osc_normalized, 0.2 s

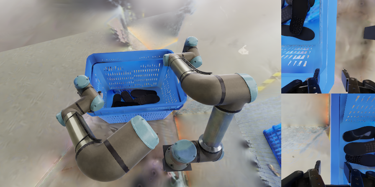R 592 -339 502, -1 0 -100, -4 100 0, 48. L 328 321 509, 0 9 -100, -100 -4 -1, 45. Camera -154 12 1458, 52 -2 -85, -5 -100 -1

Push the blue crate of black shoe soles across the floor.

[-0.002, -0.022, -0.114, 0.000, 0.000, 0.000, -0.09, 0.021, -0.001, -0.111, 0.000, 0.000, 0.000, -0.03]
